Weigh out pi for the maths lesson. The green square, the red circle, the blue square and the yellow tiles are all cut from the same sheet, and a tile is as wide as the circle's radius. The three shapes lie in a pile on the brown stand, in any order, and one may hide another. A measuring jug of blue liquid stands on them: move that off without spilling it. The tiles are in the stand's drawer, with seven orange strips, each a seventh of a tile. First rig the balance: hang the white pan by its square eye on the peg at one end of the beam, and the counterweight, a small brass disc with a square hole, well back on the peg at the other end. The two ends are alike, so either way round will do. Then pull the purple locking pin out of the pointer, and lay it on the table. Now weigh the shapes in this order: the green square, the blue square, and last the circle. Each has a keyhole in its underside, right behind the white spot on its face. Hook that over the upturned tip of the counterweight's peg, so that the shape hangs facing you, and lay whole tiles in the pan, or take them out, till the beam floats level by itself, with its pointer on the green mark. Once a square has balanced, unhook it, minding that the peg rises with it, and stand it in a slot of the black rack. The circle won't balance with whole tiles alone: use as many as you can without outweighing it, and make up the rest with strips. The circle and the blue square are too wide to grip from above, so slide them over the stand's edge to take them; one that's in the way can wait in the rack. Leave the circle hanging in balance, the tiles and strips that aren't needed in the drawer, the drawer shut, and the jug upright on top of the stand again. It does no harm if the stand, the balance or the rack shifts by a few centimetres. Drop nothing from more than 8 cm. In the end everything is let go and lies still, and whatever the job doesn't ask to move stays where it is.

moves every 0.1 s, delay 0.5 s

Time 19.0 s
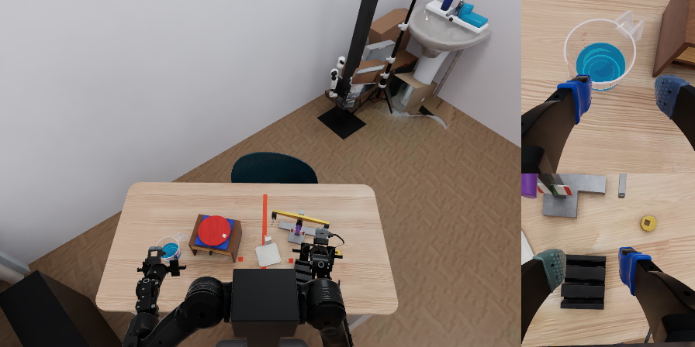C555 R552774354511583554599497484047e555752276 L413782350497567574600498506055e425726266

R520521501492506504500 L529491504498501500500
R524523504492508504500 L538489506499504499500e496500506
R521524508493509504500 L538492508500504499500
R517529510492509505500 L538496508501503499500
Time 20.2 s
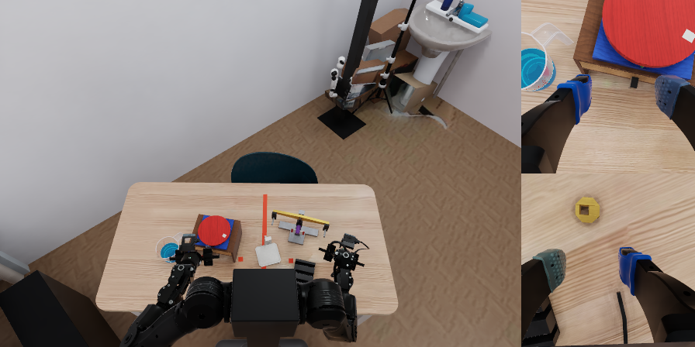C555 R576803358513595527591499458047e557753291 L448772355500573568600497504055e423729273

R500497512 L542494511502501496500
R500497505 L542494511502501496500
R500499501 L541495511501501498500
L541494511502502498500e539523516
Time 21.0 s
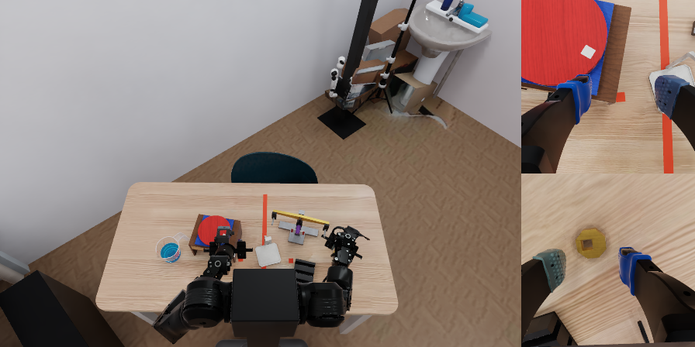C555 R577809366509598515585501447047e557752306 L475772361503574567600495501055e438747287

L527496506e535507499
L521501503499500498500
L517506500498500501500
L517507500497501502500
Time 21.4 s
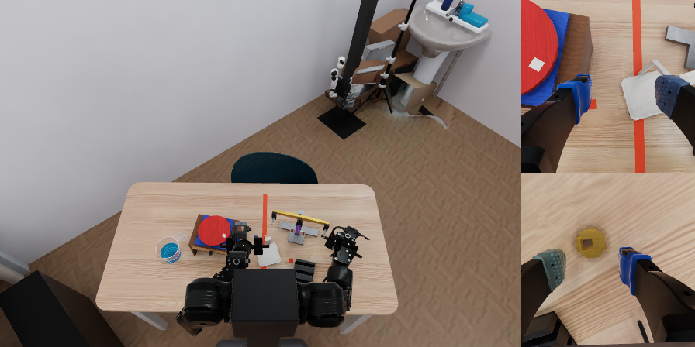C555 R577809366509598515585500447047e557752306 L489771364505573568600494499055e451753292

L515504501498501502500e520501500
L512502502e518501499
L511502500499500500500
L509504499498501501500
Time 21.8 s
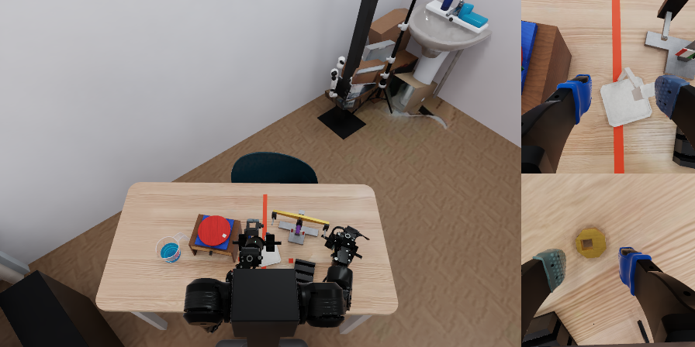C555 R577809366509598515585500447047e557752307 L499772366505574567600495497055e462755294

L509503500
L509502501499501501500
L507501501
L505499501
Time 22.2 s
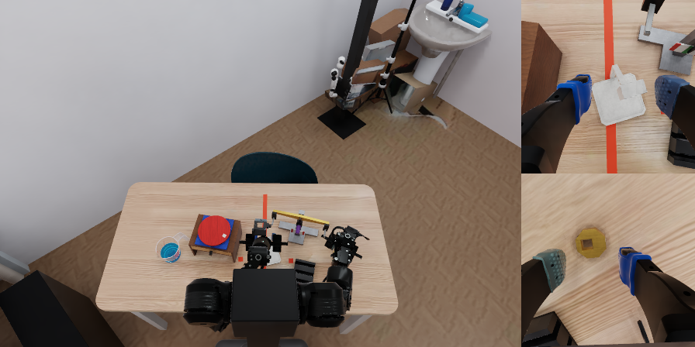C555 R577809366509598515585500447047e557752307 L503773367504575565600498496055e467755295

L503499501
L502498501
L501498501
L501498501
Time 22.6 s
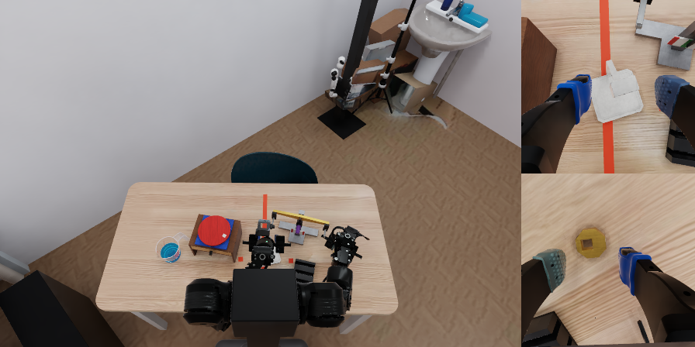C555 R577809366509598515585500447047e557752307 L505775366504577564600499495055e468755295

L501498501
hold
hold
hold
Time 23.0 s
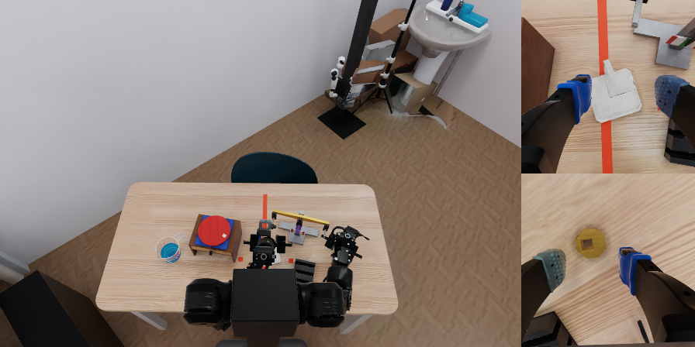C555 R577809366509598515585500447047e557752307 L505775366504577564600499495055e469755296

hold
R500509501500497500500 L500507500
R499516502500495501500 L499512500
R498517501500494501500 L498515499498500501500
R498510502500497501500 L497515498
R497505501 L497514499
R498503502 L496513499
R498503501 L496512498
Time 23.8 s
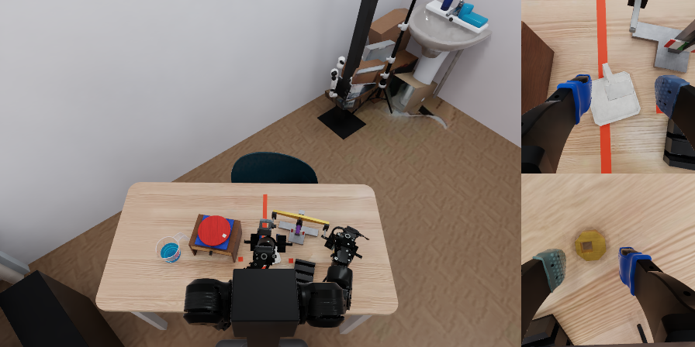C555 R577812366509599515587500450047e557751308 L506776367505576565600498495055e469755296

R498503501 L496511498
R498505501 L497508498
R498507501 L497505498
R497505501 L497504498499500501460
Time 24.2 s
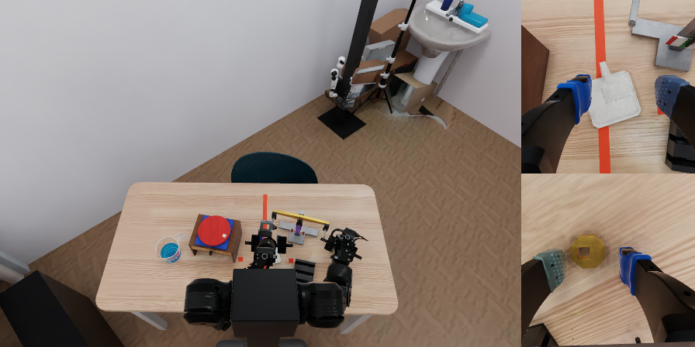C555 R577814366508599514587500451047e556751309 L506779368505576565600498494055e469755295

R497502501 L497503498499500501460
R498500501 L497503498499500501472
L497503498499500501486
L498503499499499501486
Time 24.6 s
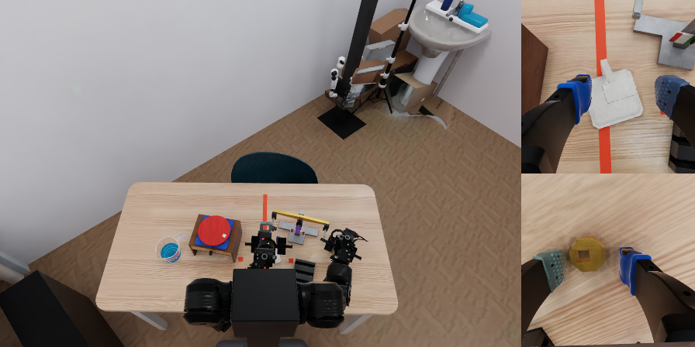C555 R577816366508599514587500451047e556751310 L506781368505576564600499495055e469755295

L498503499499499501486
R499501500501499500473 L498503499
R499500500501499500473 L499503499
R499500500500500500484 L499502499
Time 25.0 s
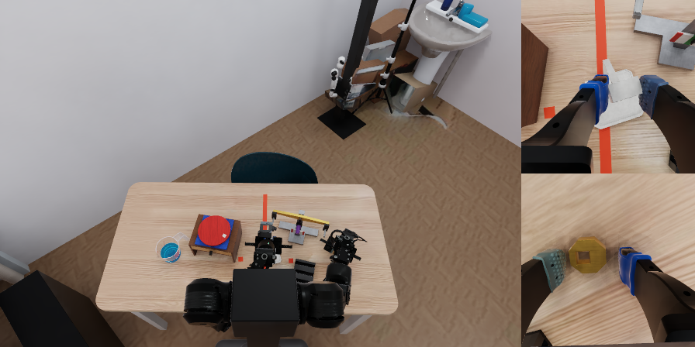C555 R577816366508599514587500451047e556751310 L506781368504576564600499495027e469755295

R500501499500500500491 L499502499
R500501500500500500491 L500502499
R500500500500500500490 L500502499
L500502499
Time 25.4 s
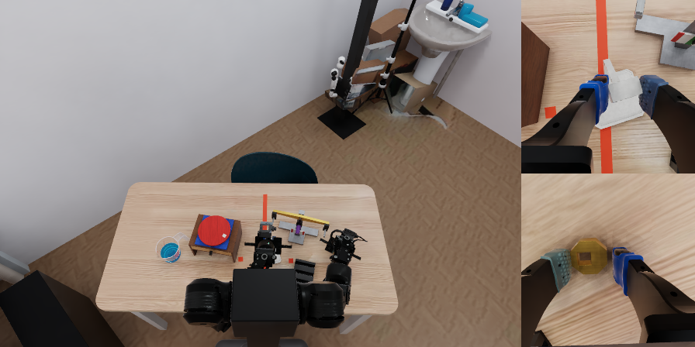C555 R577816367508598516588500452030e556751310 L506781368504576564600499495027e469755295

L500502499
L500502499
L500502499
hold
L500502499
L500502499
L500502499
L500502499
L500502499
L500502499
L500502499
R500491500 L500492499
R500483500 L500482499
R501478501 L503480503501508499490
R502478499 L506482509504516498490
R502483498507500496490 L503484512505518498490
R501489497515499493490 L501485513505517499490
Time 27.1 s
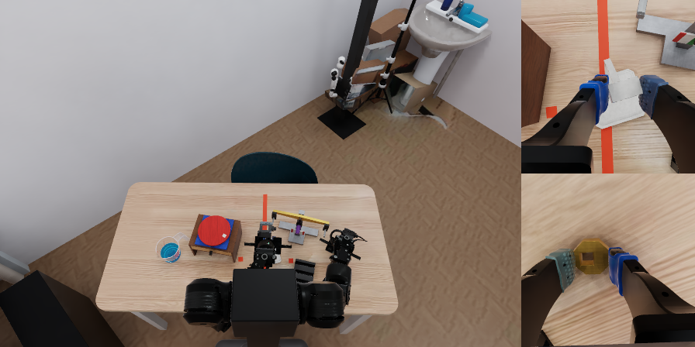C555 R576815367507599515588501453030e556751309 L505781367503577563600500496027e468755295

R498496492517498492490 L501484513505517499490
R495499489516498492490 L502484513505517499490e477494522
R493498490515499493490 L502484513505517498490e477493523
R494497491516499493490 L502485513506519500490
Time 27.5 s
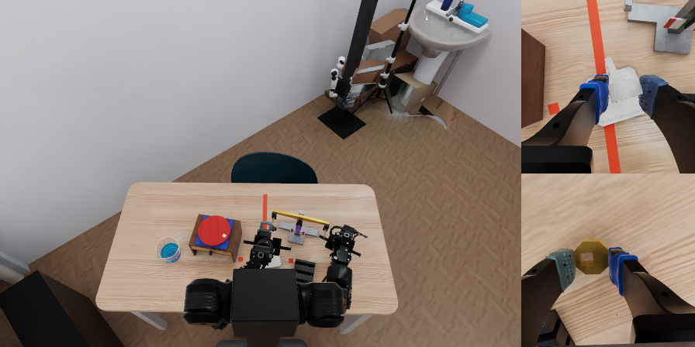C555 R575807368509598520589502454030e556752304 L506779366514580559598499478027e465755297

R493495491516498493490 L505486518505511499490
R492494489516498493490 L507487524504503498490
R486485487516498492490 L508487518504501498490
R480479485515498492490 L508487509504502498490
